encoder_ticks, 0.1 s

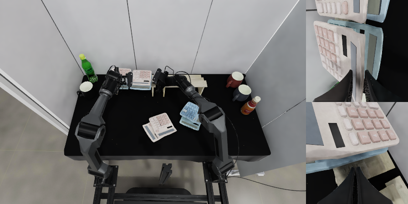R joints 25 126 -110 30 38 -61, 505 17 131, 45 59 -67, 88 -42 22, 0. L joints -17 103 -100 19 62 72, 463 235 204, 52 12 -85, -85 8 -52, 14. Camera -128 41 985, 50 -1 -87, -3 -100 -1
2330,3483,797,2392,2478,1352,0,1851,3215,912,2260,2753,2863,14

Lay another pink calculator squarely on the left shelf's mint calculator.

2329,3492,803,2385,2487,1354,0,1857,3223,910,2262,2750,2864,0
